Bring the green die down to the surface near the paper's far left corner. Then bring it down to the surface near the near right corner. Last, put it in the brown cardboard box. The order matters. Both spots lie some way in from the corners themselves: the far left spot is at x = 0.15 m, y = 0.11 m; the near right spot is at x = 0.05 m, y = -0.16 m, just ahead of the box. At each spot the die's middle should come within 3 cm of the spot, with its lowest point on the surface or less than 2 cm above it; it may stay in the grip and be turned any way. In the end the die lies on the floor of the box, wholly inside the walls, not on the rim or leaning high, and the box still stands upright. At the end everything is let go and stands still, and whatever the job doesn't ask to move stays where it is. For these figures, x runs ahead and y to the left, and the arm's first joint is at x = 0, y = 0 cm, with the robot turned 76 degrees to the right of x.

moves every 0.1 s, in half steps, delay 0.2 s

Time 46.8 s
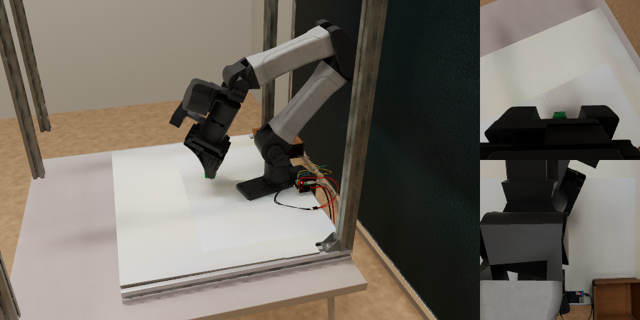C531 R480657503457590512525499597022

R513490569498530504490
R519490570498532504490
R525492568498532502490
R531494567496530502490
R535494565496530502490
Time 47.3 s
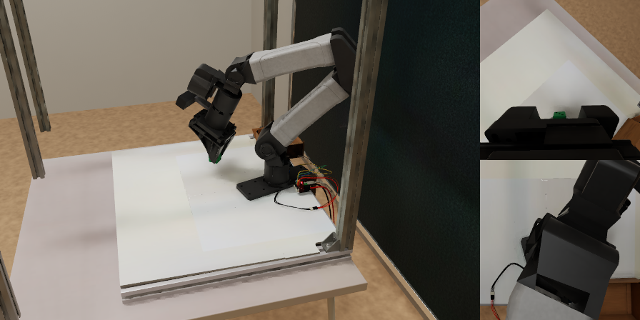C531 R484656520463589525554498584022

R539498561498530504490
R538502555498528504490
R523502534500516504490
R524510524498514502490
R524518522498514502490
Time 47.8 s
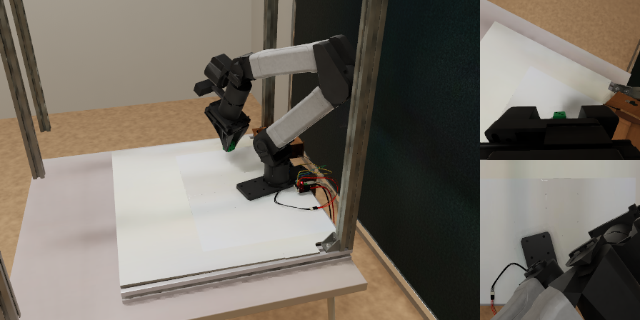C531 R492656533471589534575499566022

R526520524498516502490
R521516516496512502490
R513516509496508502490
R508518505498508504490
R508518503498508504490
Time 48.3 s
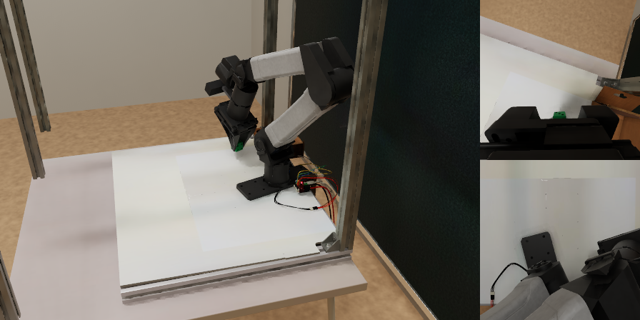C531 R497659538476589538582499557022

R508516501498508502490
R506514502498508502490
R506516504498510502490
R508516503496512504490
R506510500496510504490
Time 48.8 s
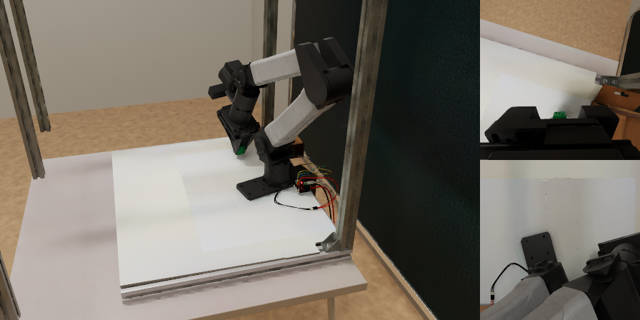C531 R498663539477589539585499553022

R502504500498506504490
hold
hold
hold
hold
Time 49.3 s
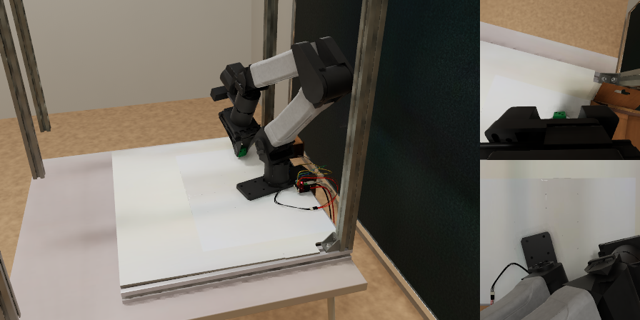C531 R499664539478589539586499551022

hold
hold
hold
hold
hold
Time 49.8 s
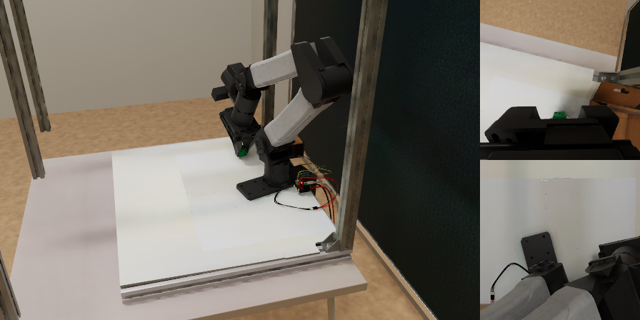C531 R499664539478590539587500550022

hold
hold
R502480500502502500490
R504462498502504500490
R512436503506512502490
R512412521514520505490
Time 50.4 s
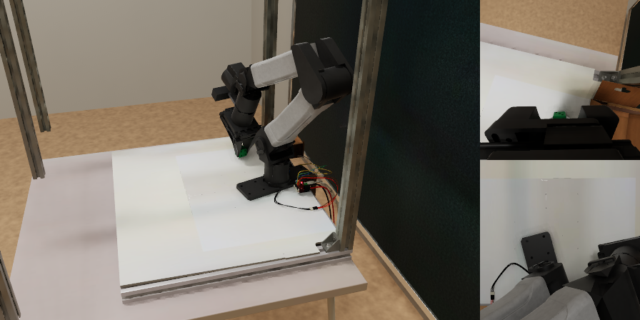C531 R500664537479591536587501549022

R522406534519528507490
R536414533519532507490
R554432532518530503490
R562444533516524501490
R566466531512508499490
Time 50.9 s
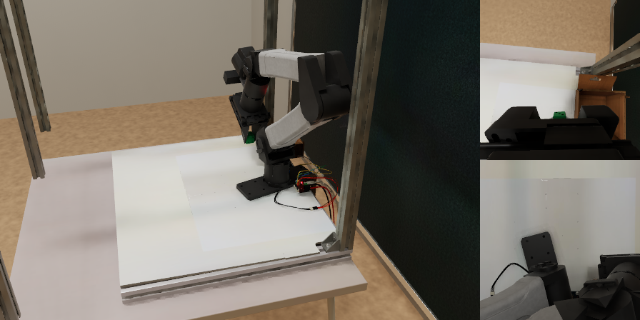C531 R509651540485587546596502527022

R564484529508496499490
R556506526506484498490
R546522526506478498490
R523524512502476498490
R512538501498478498490
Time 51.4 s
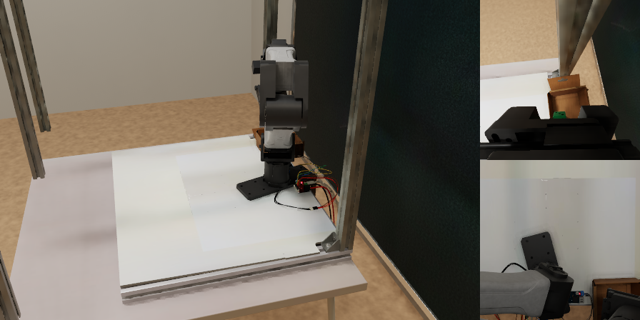C531 R522650546490584553599501516022

R510538505500482498490
R512538505500488498490
R508532501498490498490
R504526500498490498490
R504524500498492498490
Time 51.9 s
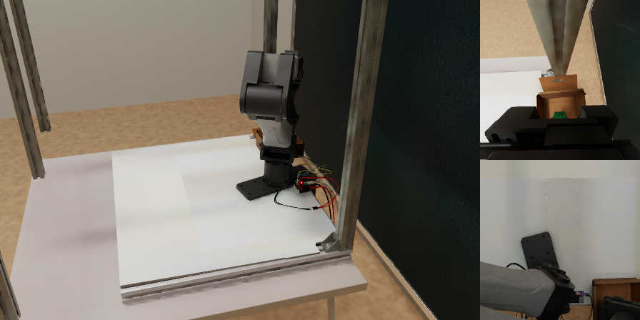C531 R525658547487585552597501522022

R502522498498494498490
R502520498496494498490
R502520498496494498490
R502520498
R502520498
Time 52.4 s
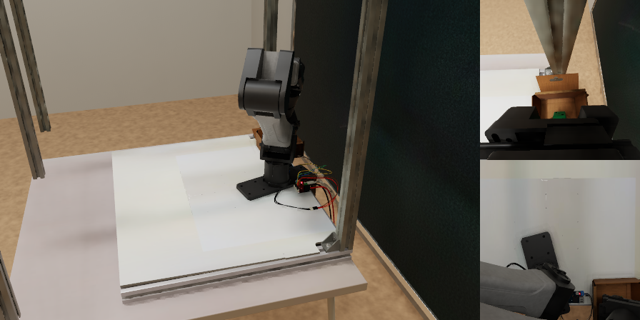C531 R526662547486585551597501524022

R502512498
R502506496
R502504498
hold
hold
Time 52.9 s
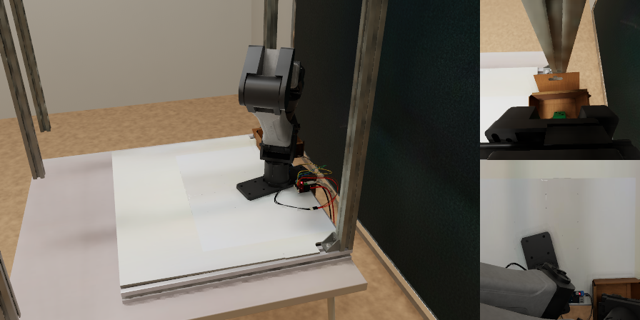C531 R526664547486585551597501524022

hold
R500502498500498500521
R500500498500498500521
R500500500500498500516
hold
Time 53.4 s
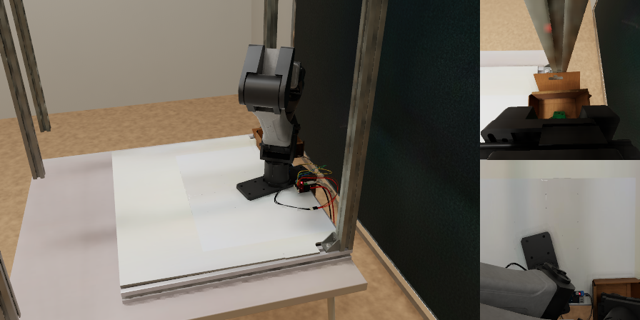C531 R526664547486585550597501525045

hold
hold
hold
R500490500
R500480500
R500458502
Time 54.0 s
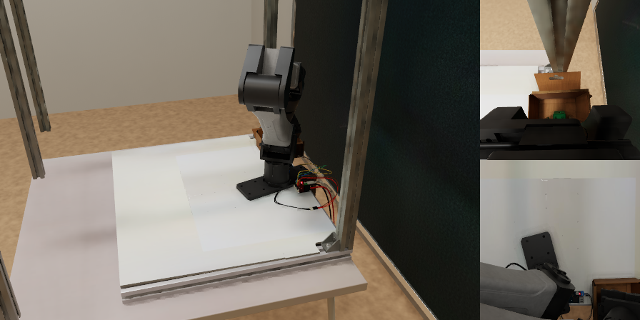C531 R526664547486585550596501526043

R503434512506502498500
R506410523510502497500
R508400527512502497500
R506400523512502497500
R507406519512502497500
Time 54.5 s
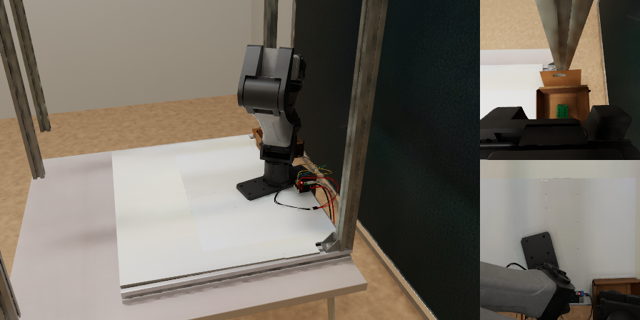C531 R525656545484587546596503526043

R505432516510502497500
R505456516510502497500
R503474510506502498500
R501478508
R501478510506502498500
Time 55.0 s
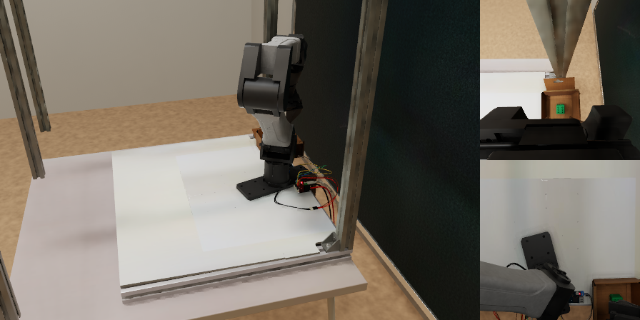C531 R526647546485586548596502526043

R503478510506502498500
R501482508
R502488504
R500494502
hold
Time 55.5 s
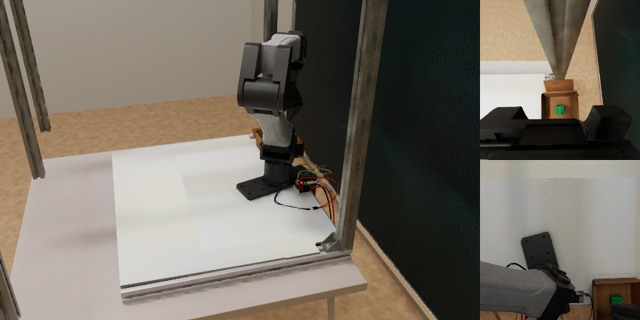C531 R526644547486585550597501526043

hold
hold
hold
hold
hold
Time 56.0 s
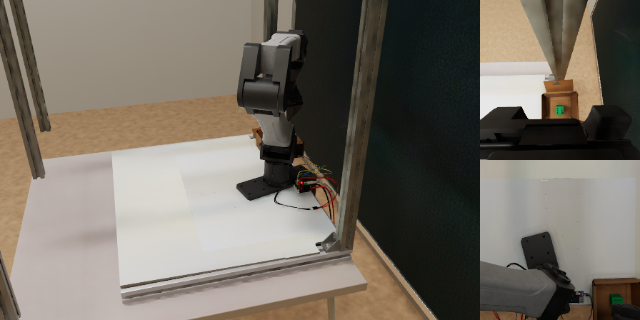C531 R526644547486585550597501525043

hold
hold
hold
hold
hold
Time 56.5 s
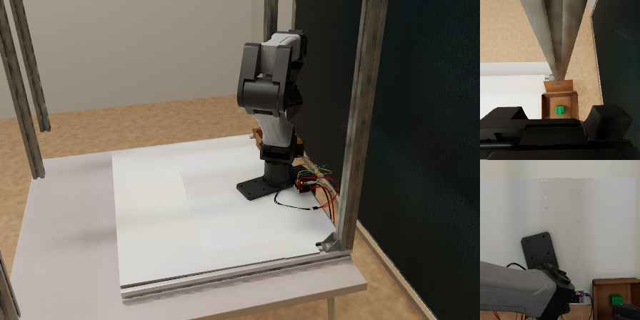C531 R526644547486585550597501525043

hold
hold
hold
hold
hold
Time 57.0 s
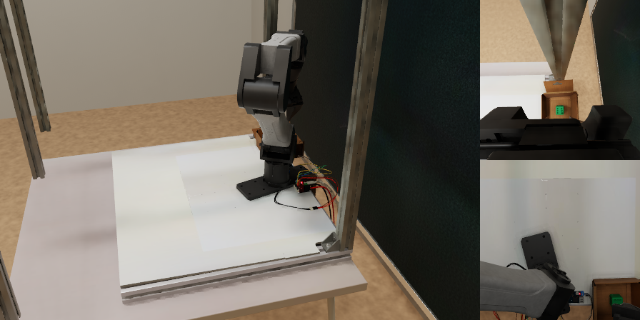C531 R526644547486585550597501525043

done
